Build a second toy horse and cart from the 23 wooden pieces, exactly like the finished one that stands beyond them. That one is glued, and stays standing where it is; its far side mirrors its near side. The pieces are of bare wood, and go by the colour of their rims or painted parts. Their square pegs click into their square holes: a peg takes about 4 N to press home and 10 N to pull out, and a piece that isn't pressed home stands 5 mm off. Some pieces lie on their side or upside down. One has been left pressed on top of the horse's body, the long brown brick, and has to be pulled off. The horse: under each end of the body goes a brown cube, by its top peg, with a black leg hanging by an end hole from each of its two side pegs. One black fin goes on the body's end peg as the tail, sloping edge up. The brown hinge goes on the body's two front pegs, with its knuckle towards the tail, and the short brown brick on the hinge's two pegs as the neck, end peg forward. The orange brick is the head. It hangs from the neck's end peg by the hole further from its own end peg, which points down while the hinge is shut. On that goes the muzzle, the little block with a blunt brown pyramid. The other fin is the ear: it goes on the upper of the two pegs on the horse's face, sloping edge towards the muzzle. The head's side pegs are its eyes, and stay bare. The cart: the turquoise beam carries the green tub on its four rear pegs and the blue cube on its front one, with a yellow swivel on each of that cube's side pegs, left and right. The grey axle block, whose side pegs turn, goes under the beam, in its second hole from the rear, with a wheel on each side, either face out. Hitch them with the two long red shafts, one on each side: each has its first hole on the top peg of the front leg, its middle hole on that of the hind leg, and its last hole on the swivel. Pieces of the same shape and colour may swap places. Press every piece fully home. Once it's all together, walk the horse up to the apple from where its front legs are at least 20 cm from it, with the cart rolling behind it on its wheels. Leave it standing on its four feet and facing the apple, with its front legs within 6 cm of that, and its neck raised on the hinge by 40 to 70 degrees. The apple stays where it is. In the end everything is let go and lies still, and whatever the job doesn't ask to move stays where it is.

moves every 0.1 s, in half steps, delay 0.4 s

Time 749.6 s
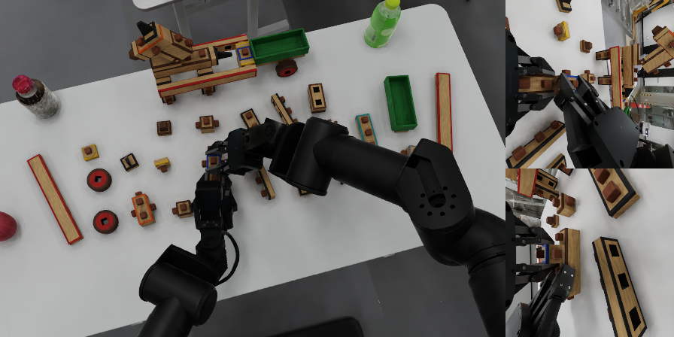C574 R478749324429571498503500400031e567660275 L481756318497553584600500504032e448698198

R492478500502502499490 L491522485493500502490
R494480498503496505490 L491522485493500502490
R494482498501496504490e511506499 L492516490498500501490
R501490504e507506498 L494512492501500502490
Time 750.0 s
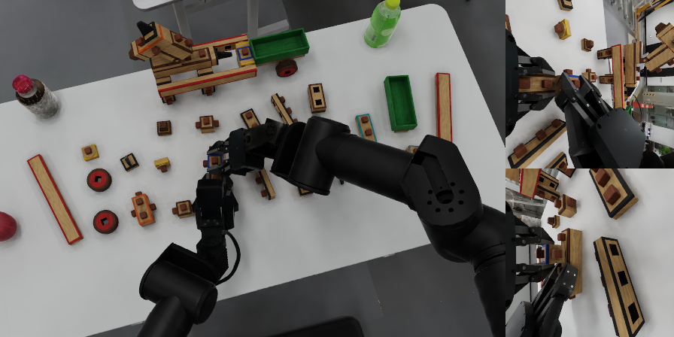C574 R479747324430572499502501400031e569659276 L481757318498554584600500503031e448698198

R501494502496502501490 L493506494504500501490
R504498501 L495502497506500502490
R503496505 L496498501506500502490
R503496503 L496498501
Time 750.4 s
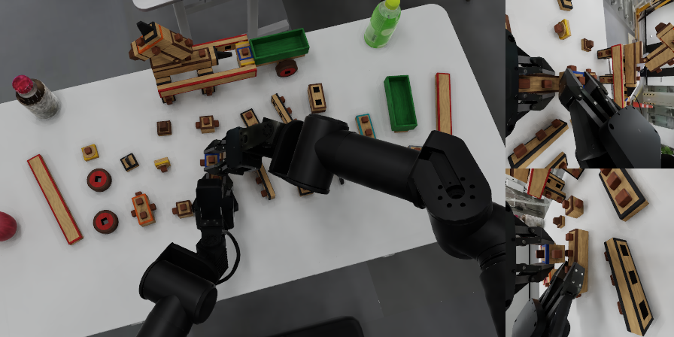C574 R477744323429571499503502400031e570657277 L481757318498553585600500503031e448698198

R503496503 L496500501
R503498505 L496500499
R502498507 L496500499
R503498505 L496500501
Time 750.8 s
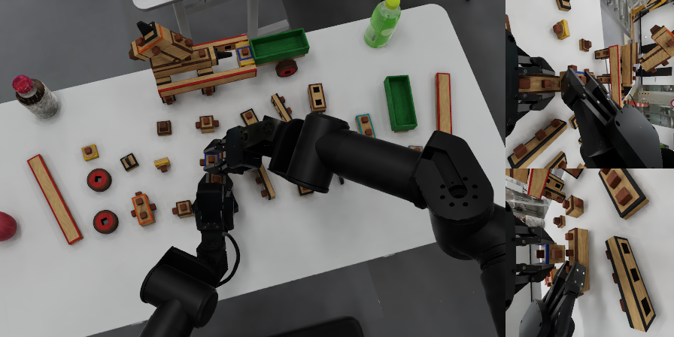C574 R477743323429571498503500400031e571657277 L481756318498551586600500503031e448698197

L496500499
L496500499
hold
hold
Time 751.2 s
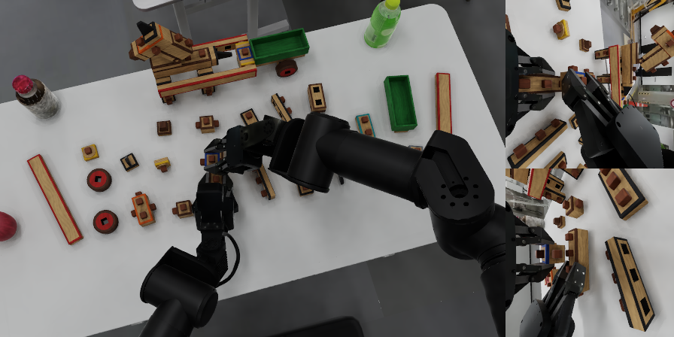C574 R477743323429571498503500400031e571657277 L481756318498551586600500503031e448698197

hold
R506480500495502505490
R511458499492506508490
R525460500485512517490
R532468496479516524490
R542484490477520525490
R538486487477520525490
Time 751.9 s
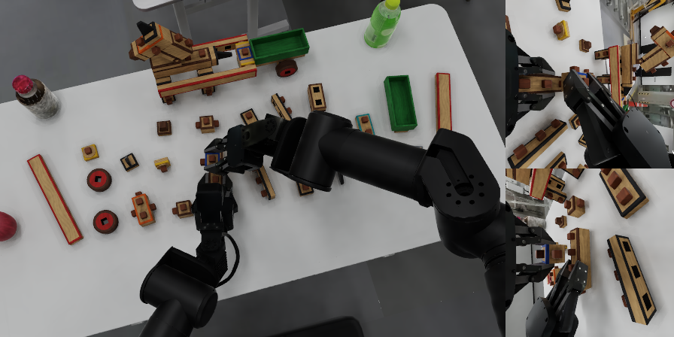C574 R479740323428569497501497400031e575657277 L481756318498550586600500503031e448698197

R538486487477518525490
R540484490477518525490
R540486490477518525490
R538486489477518525490
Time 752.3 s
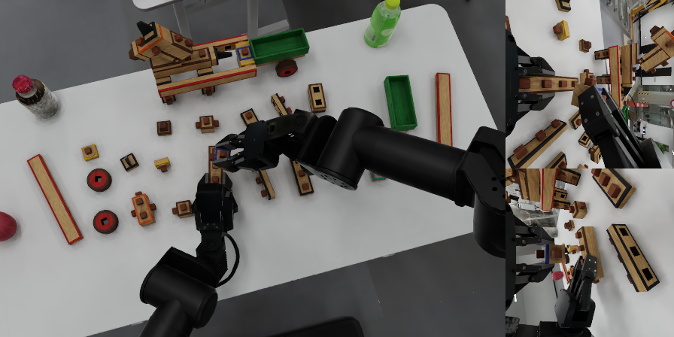C574 R485733322416554498490481402031e588658277 L481756318498550586600500503031e448698197

R538486489477518525490
R538486489477518525490
R540486488475520525490
R540486488475520525490
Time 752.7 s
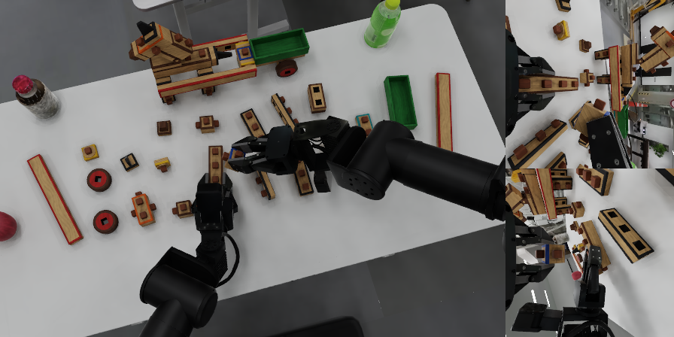C574 R492729321408540502483465408031e598661273 L481756318498550586600500503031e448698197

R540486488477518525490
R538486489477518525490
R538486489477518525490
R538486487477518525490
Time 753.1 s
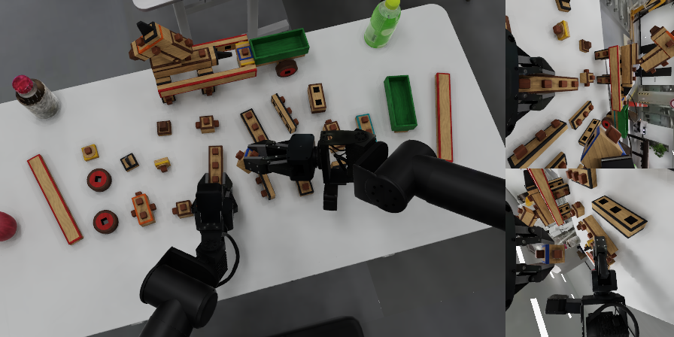C574 R500725320403522511478444420031e609665267 L481756318498550586600500503031e448698197

R540486488477518525490
R540486488477518525490
R538486489477518525490
R538486487477518525490
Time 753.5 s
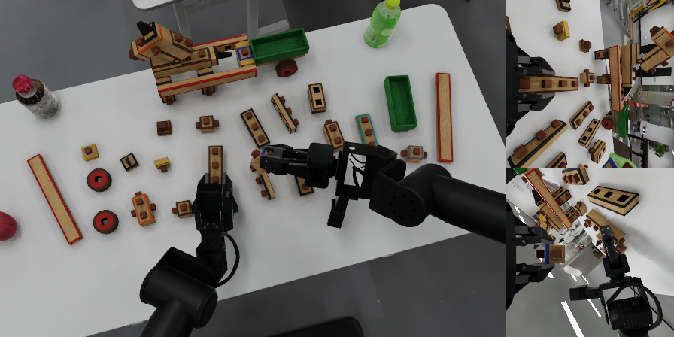C574 R508720319403506522481428433031e616668261 L481756318498550586600500503031e448698197

R538486487477520525490e529514458
R538486487477520523490e529512458
R540486488475518525490
R540486490477518525490
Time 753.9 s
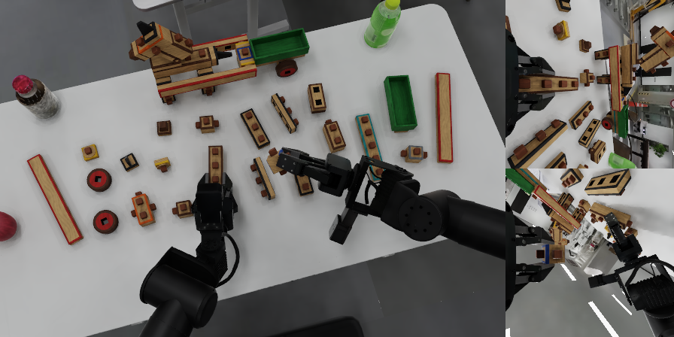C574 R516716317407492535487415448031e623670254 L481756318498550586600500503031e448698197

R540486490477518525490
R538486487477518525490
R536486489480516522490
R528490489483514518490
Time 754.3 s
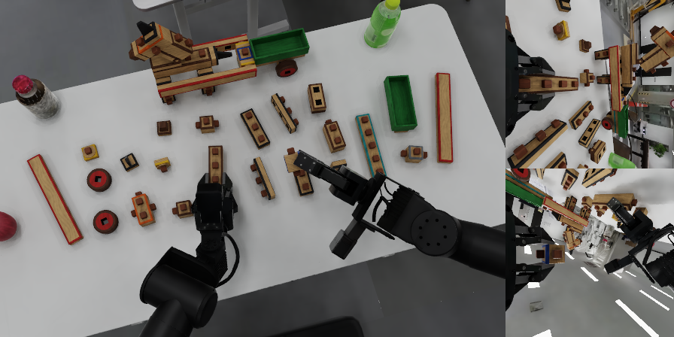C574 R523713316414484548496407462031e628672248 L481756318498550586600500503031e448698197

R523492491486512515490
R514496493492506508490
R512498495492504506490
R513496497492506508490
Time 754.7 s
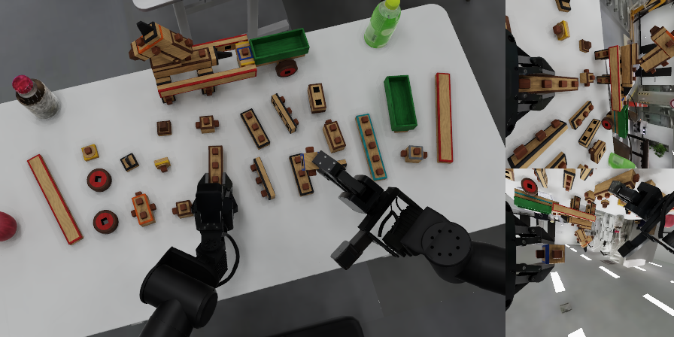C574 R530709315424479561508403477031e632671243 L481756318498550586600500503031e448698197

R514494495492508508490
R516496496492508508490
R514496495491506510490
R512498495494506509490
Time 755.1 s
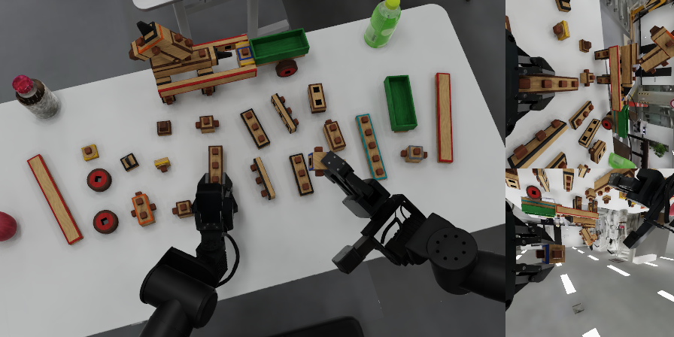C574 R534708314429478567515403483031e634671241 L481756318498550586600500503031e448698197

R505498495
R503502497
hold
hold
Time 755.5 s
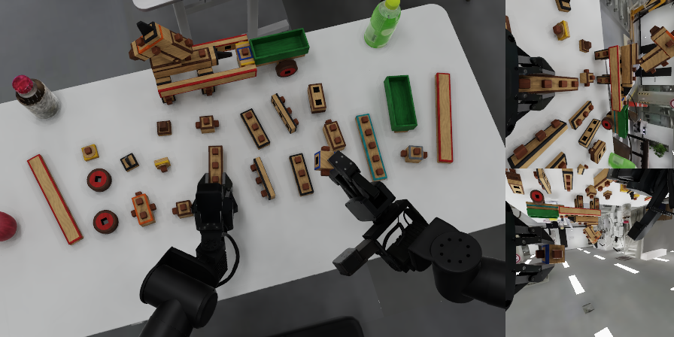C574 R536706314434477571521403488031e635671239 L481756318498550586600500503031e448698197

R517496496489508510490
R534492494480516520490
R542492490477518523490
R544498489477518523490
R545504487477518523490
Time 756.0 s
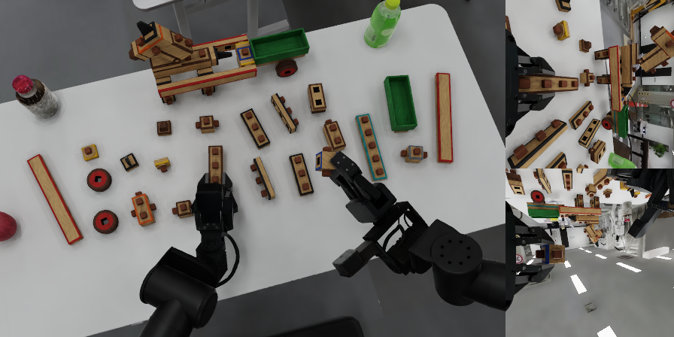C574 R538706314437477574523403490031e636670238 L481756318498550586600500503031e448698197

R547508487476518523490
R549512486476518523490
R549514486476516523490
R551522486474516522490
